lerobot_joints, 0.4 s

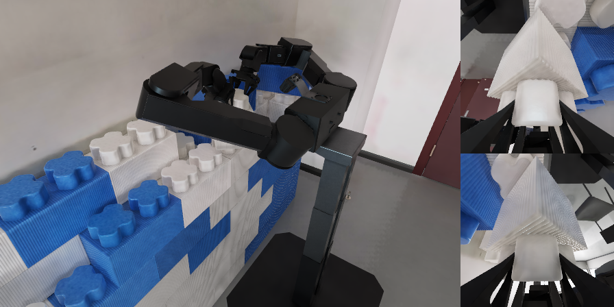R joints -99 42 79 -115 72 -13 -70, 332 -55 1154, 0 55 -84, -100 4 3, 55. L joints -61 -140 75 112 -69 22 55, 335 38 1156, -2 -52 -86, 100 -3 0, 55. Camera -274 885 1640, 47 -68 -56, -82 -57 0
{"right_j1.pos": -98.7, "right_j2.pos": 42.1, "right_j3.pos": 79.2, "right_j4.pos": -115.2, "right_j5.pos": 72.4, "right_j6.pos": -13.3, "right_j7.pos": -69.7, "right_grip.pos": 55, "left_j1.pos": -61.0, "left_j2.pos": -140.1, "left_j3.pos": 75.2, "left_j4.pos": 112.1, "left_j5.pos": -69.1, "left_j6.pos": 21.6, "left_j7.pos": 54.8, "left_grip.pos": 55}

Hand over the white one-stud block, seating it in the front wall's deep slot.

{"right_j1.pos": -98.7, "right_j2.pos": 42.1, "right_j3.pos": 79.2, "right_j4.pos": -115.2, "right_j5.pos": 72.4, "right_j6.pos": -13.3, "right_j7.pos": -69.7, "right_grip.pos": 40, "left_j1.pos": -61.0, "left_j2.pos": -140.1, "left_j3.pos": 75.2, "left_j4.pos": 112.1, "left_j5.pos": -69.1, "left_j6.pos": 21.6, "left_j7.pos": 54.8, "left_grip.pos": 68}
